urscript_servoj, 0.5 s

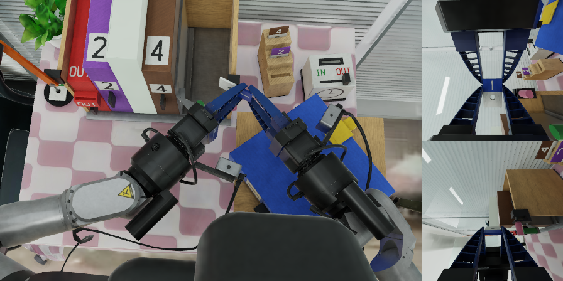R joints 5 -36 24 -136 -30 14 -6, 382 -25 317, 77 64 0, 0 0 -100, 42. L joints -25 58 -55 -134 -49 31 90, 390 -1 317, 73 -68 0, 0 0 -100, 42. Camera 96 33 1106, 25 1 -97, 5 -100 0
servoj([0.0877, -0.6208, 0.4197, -2.3709, -0.5321, 0.2456, -0.0973]) # right
rq_move(151) # right
servoj([-0.4338, 1.0068, -0.9557, -2.3428, -0.8489, 0.5476, 1.5735]) # left
rq_move(151) # left

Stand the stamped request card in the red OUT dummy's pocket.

rq_move(106) # right
servoj([-0.4309, 1.0068, -0.9532, -2.3420, -0.8518, 0.5441, 1.5723]) # left
rq_move(168) # left
